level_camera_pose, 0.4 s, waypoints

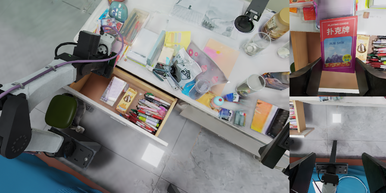R 322 459 -31, 19 89 41, 89 1 -45, 87. L -169 726 316, 24 84 48, 90 -1 -44, 59. Camera 1028, 0 97 25, 100 0 0
R581615242519589541589501455087 L458681329524584548590499456059

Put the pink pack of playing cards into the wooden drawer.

R580615242 L457676318528582551588500452046
